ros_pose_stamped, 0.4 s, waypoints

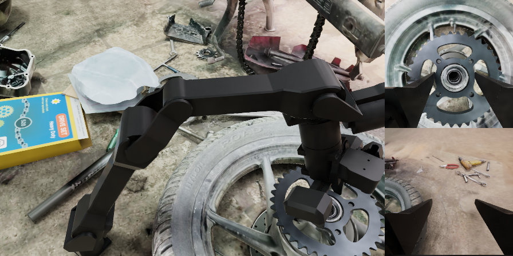R 351 -396 274, 75 2 -66, 1 -100 -2, 86. L 274 37 184, 1 -37 -93, -100 -3 1, 74. Camera -117 22 695, 54 44 -71, 63 -78 -1
right_pose: {position: {x: 0.3506, y: -0.3961, z: 0.2743}, orientation: {x: -0.910, y: -0.001, z: -0.414, w: 0.010}}
right_gripper: {position: 0.0859}
left_pose: {position: {x: 0.2744, y: 0.0369, z: 0.1844}, orientation: {x: 0.707, y: -0.682, z: 0.133, w: 0.133}}
left_gripper: {position: 0.0744}

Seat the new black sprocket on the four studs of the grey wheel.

left_pose: {position: {x: 0.2743, y: 0.0371, z: 0.1704}, orientation: {x: 0.704, y: -0.684, z: 0.137, w: 0.133}}
left_gripper: {position: 0.0334}
